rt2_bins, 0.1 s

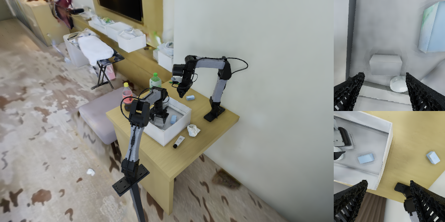R 164 -200 220, 6 8 -99, 33 -94 -5, 86. L 179 26 90, -2 3 -100, -90 -43 0, 83. Camera -546 628 1040, 54 -51 -67, -68 -73 0

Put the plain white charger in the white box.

0 128 128 128 128 128 128 22 128 128 123 128 128 127 32
